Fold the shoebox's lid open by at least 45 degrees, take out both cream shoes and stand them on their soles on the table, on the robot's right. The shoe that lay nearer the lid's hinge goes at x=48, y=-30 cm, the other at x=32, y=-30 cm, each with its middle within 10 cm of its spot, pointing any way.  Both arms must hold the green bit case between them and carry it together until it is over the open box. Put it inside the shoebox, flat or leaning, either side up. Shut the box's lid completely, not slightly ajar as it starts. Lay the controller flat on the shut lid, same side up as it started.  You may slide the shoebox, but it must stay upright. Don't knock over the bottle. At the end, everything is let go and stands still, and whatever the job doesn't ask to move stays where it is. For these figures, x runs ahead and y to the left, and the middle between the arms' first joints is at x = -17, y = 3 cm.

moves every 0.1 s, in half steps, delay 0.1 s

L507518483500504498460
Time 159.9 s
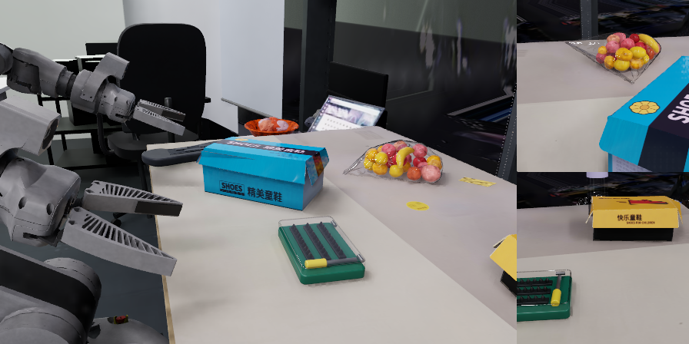C520 R479557360591540510513497401119e314506359 L453556495590538519519504402119e295504466

L512536467500510496460
L515542459500514494460
L517540459500514494460
L515538461500514496460
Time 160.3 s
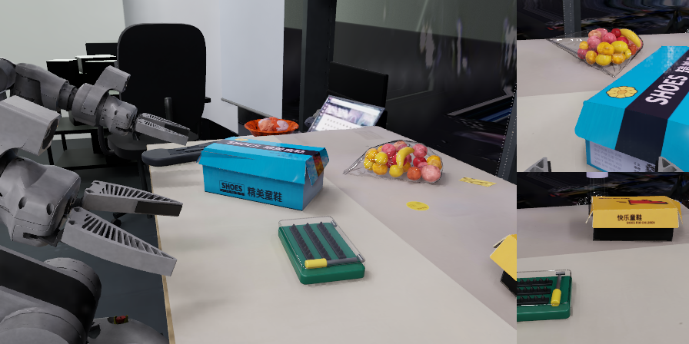C520 R479557360591540510513497401119e314506359 L455564488593536512512503401042e297507469

L512532467500512498483
L510526473502510498500
L507512483502506498500
L505510486500506500500
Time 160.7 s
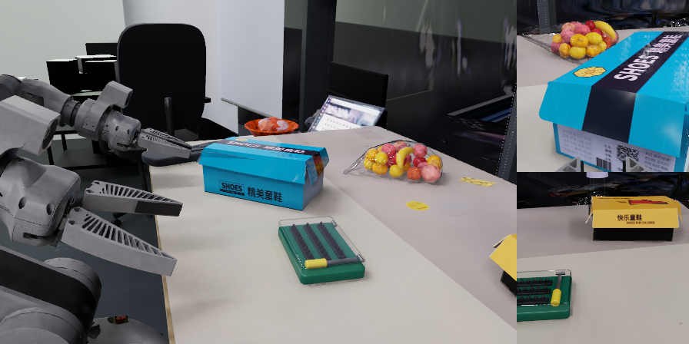C520 R479557360591540510513497401119e314506359 L457570483594535506506504400024e299511472

L505512484
L505514488500504500500
L503512490500504500500
L503508490500504498500
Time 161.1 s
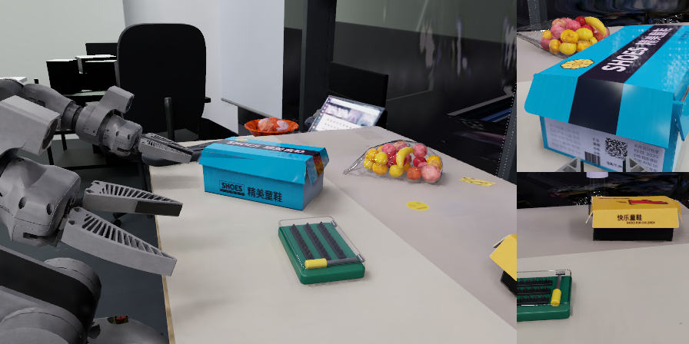C520 R479557360591540510513497401119e314506359 L458572481594535504503503400024e300513473

L503506490500504498500
L503506492
L503506492500504500500
L503506490
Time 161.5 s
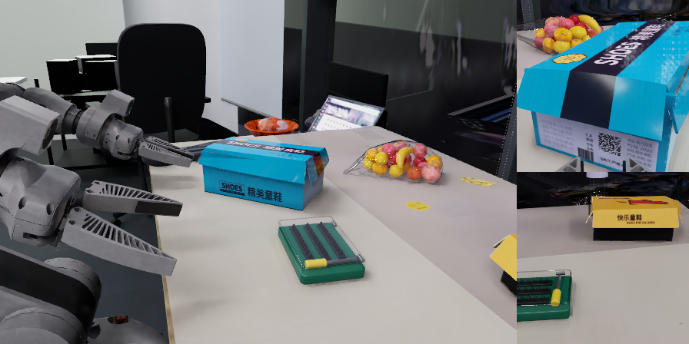C520 R479557360591540510513497401119e314506359 L458574480594535502501503400024e300514473

L504504494
L502502496
hold
hold
